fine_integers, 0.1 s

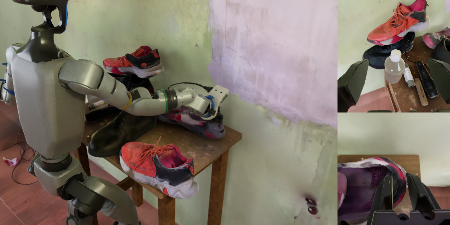R 416 -292 85, 74 2 -67, -1 -100 -4, 20. L 230 269 212, 87 -40 -29, -40 -91 7, 82. Camera -494 -844 785, 64 54 -54, 65 -76 0
41586,-29238,8545,-28401,386,-12504,1965,22990,26892,21161,22648,-4112,16604,8180

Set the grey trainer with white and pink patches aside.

41623,-29493,9469,-28422,376,-12520,0,22988,26885,21175,22643,-4119,16608,8180
